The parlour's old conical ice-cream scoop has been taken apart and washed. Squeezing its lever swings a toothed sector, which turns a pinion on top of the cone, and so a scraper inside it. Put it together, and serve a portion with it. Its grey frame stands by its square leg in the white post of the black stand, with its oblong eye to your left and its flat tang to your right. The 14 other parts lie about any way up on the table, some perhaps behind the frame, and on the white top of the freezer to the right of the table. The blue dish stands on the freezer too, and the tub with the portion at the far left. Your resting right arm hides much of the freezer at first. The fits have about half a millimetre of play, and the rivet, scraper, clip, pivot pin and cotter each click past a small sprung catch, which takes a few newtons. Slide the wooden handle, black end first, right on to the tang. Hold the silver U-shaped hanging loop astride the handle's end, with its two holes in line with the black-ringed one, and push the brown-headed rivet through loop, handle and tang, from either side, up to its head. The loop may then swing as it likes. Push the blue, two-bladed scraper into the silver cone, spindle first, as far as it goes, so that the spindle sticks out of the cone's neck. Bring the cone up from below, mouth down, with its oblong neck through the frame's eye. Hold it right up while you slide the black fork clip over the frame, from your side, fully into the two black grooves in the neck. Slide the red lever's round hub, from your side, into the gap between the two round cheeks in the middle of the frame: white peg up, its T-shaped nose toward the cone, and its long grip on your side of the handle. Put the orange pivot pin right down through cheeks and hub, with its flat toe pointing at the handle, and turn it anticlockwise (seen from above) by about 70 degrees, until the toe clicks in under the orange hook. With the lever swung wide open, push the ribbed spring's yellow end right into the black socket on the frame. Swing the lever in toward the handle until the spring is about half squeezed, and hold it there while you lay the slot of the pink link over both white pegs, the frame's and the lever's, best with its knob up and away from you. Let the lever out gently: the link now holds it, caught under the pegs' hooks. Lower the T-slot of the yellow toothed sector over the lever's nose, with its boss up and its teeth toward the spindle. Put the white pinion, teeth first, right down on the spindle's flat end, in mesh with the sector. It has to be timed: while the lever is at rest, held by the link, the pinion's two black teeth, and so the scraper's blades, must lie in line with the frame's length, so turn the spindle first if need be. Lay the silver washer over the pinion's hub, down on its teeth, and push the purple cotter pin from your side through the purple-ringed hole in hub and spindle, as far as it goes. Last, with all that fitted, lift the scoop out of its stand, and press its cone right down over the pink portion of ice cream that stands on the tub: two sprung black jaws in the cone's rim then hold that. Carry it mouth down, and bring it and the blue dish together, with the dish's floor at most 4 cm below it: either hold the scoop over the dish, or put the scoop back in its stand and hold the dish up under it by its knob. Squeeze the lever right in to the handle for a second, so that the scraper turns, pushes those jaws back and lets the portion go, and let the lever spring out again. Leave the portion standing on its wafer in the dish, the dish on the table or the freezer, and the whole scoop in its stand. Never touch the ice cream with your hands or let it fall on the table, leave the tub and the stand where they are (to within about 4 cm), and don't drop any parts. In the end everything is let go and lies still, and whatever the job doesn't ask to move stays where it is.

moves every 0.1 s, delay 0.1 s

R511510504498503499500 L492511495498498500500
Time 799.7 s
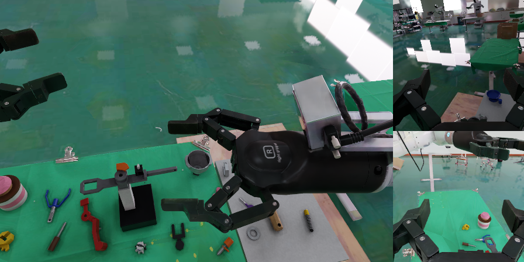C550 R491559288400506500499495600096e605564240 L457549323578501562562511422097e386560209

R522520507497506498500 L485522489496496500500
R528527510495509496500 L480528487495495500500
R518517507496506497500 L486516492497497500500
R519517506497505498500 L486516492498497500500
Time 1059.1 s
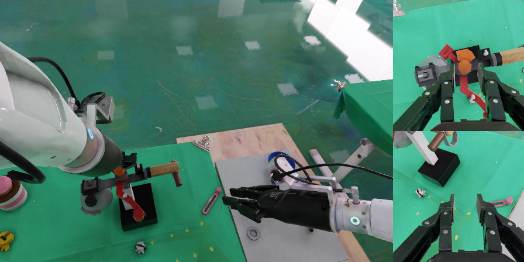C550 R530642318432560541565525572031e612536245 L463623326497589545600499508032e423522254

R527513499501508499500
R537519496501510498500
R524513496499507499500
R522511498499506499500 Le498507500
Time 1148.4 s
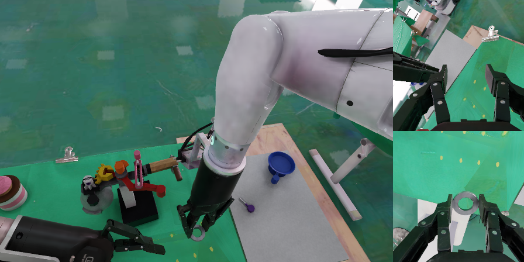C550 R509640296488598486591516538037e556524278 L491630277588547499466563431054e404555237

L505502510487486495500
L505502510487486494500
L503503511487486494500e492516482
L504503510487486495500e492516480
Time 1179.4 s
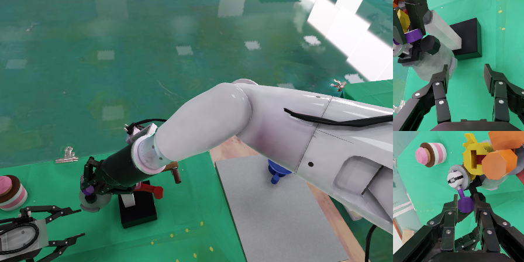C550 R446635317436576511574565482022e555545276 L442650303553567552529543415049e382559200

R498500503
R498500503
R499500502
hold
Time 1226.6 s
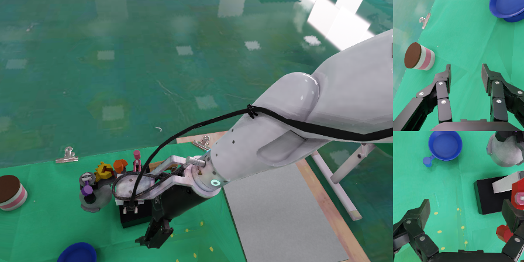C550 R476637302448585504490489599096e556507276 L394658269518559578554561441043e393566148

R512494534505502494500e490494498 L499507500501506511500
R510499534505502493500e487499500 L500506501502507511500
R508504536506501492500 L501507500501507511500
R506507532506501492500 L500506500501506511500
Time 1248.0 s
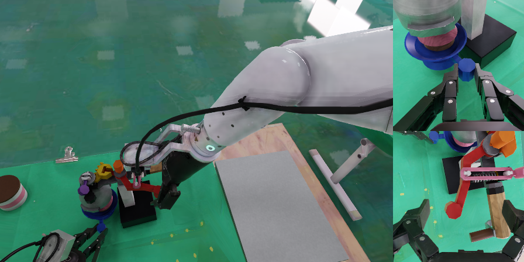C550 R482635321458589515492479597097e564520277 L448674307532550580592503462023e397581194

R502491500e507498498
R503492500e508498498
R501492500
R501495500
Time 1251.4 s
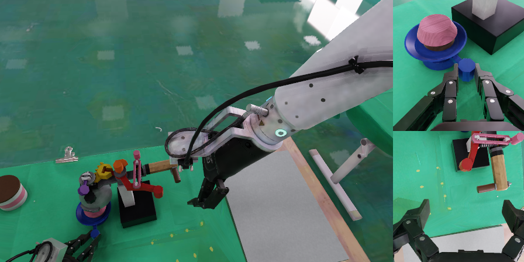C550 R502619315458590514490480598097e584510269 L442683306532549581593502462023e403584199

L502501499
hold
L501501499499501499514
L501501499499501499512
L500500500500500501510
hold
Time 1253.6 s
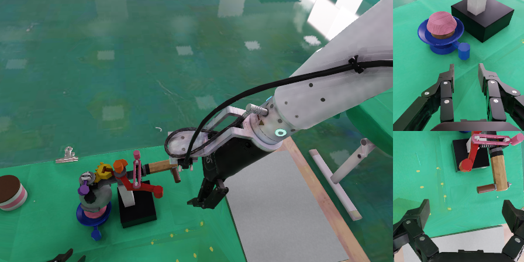C550 R502619315458590514490480598097e584511269 L436674291533550580592502461034e390575186

L497495494
L497496496
L499498499
hold
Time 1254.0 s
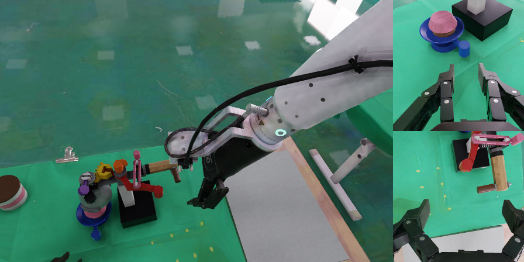C550 R502619315458590514490480598097e584511269 L435673289533550580592502461034e389574185

hold
hold
hold
hold
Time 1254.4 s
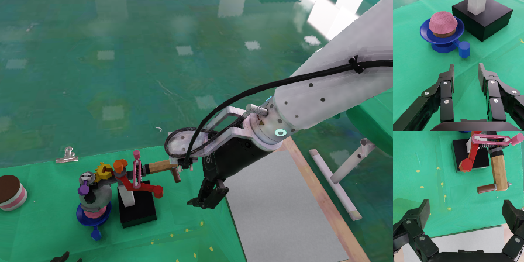C550 R502619315458590514490480598097e584511269 L435673289533550580592502461034e389574185

hold
hold
hold
hold
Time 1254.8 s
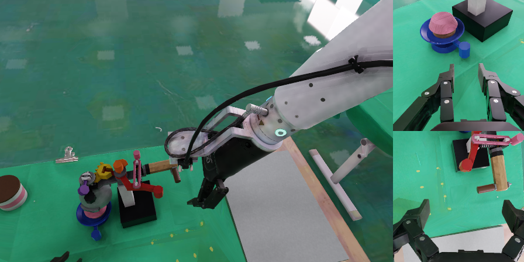C550 R502619315458590514490480598097e584511269 L435673289533550580592502462034e389574185

hold
hold
hold
hold
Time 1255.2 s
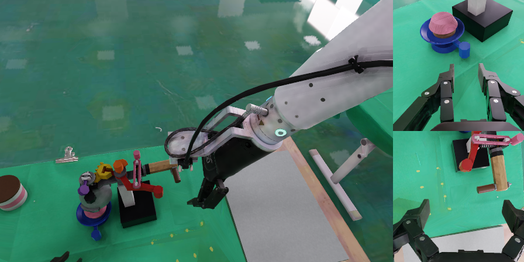C550 R502619315458590514490480598097e584511269 L435673289533550580592501462034e389574185

done
